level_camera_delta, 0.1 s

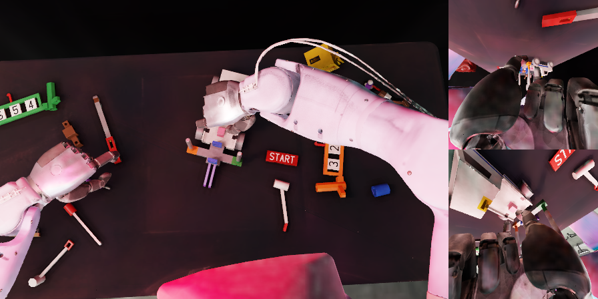R -8 852 233, -5 100 4, 95 6 -29, 26, tips -51 -71 199, -47 -104 198, -28 -75 101, -8 -76 93, 11 -84 84. L -248 835 136, 39 88 26, 39 -42 82, 26, tips -48 78 195, -46 112 194, -28 79 97, -7 80 91, 12 87 82. Camera 946, 0 98 20, 100 0 0

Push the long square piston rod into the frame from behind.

R500500500500500500502t500500500i500501500 L497506512502508509505t500499500i500501500m500500500r500500500
